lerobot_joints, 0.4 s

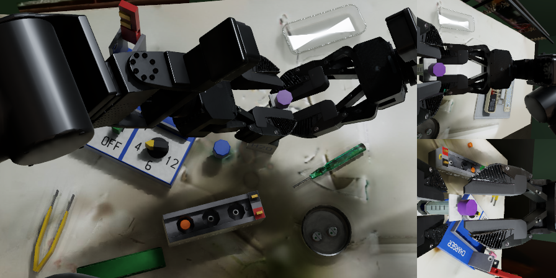R joints -75 -46 119 -59 -64 -40 66, 419 -160 112, -21 85 -48, 97 24 1, 20. L joints -51 29 -67 -109 48 45 -11, 415 -146 167, 20 -80 -57, -97 -24 -1, 34. Camera 139 7 857, 31 -8 -95, -2 -100 8
{"right_j1.pos": -74.6, "right_j2.pos": -46.2, "right_j3.pos": 119.1, "right_j4.pos": -59.0, "right_j5.pos": -63.5, "right_j6.pos": -40.1, "right_j7.pos": 65.6, "right_grip.pos": 24, "left_j1.pos": -51.0, "left_j2.pos": 29.3, "left_j3.pos": -66.7, "left_j4.pos": -109.4, "left_j5.pos": 47.8, "left_j6.pos": 44.6, "left_j7.pos": -10.6, "left_grip.pos": 41}

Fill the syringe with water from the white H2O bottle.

{"right_j1.pos": -74.1, "right_j2.pos": -45.8, "right_j3.pos": 119.0, "right_j4.pos": -58.3, "right_j5.pos": -63.6, "right_j6.pos": -40.3, "right_j7.pos": 65.8, "right_grip.pos": 8, "left_j1.pos": -50.8, "left_j2.pos": 29.2, "left_j3.pos": -67.0, "left_j4.pos": -108.9, "left_j5.pos": 47.3, "left_j6.pos": 44.1, "left_j7.pos": -10.8, "left_grip.pos": 9}
